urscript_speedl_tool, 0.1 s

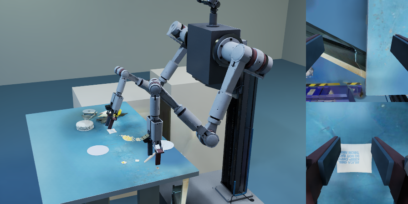R -258 843 1912, -31 94 -14, -41 0 91, 39. L 4 756 1351, -2 100 0, -37 0 93, 78. Camera 883, 0 34 94, 100 0 0

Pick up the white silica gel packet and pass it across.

speedl(in_tool([0.014, -0.014, 0.039, 0.00, 0.00, 0.00]), a=5) # right
rq_move(187) # right
speedl(in_tool([0.000, 0.000, 0.000, 0.00, 0.00, 0.00]), a=5) # left
rq_move(0) # left
